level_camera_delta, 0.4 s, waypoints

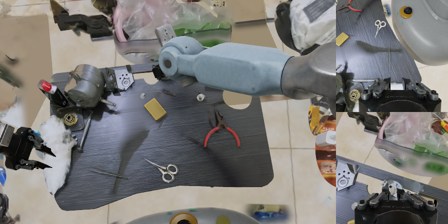R -8 1102 445, -13 95 28, 91 1 41, 17. L -273 965 165, 41 90 -11, -26 0 -97, 25. Camera 1126, 0 96 28, 100 0 0

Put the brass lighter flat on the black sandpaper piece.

R500473493500498499501 L500500500500500500501
